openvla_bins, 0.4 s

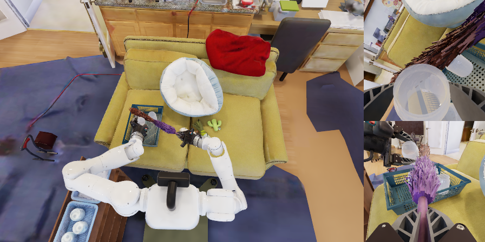R -31 92 1328, -80 -23 56, 51 -75 42, 5. L -290 0 1365, -2 -60 80, 56 66 51, 64. Camera 1403, 0 -49 -87

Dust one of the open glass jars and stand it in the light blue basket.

127 129 128 128 128 128 0 128 128 128 128 128 128 68
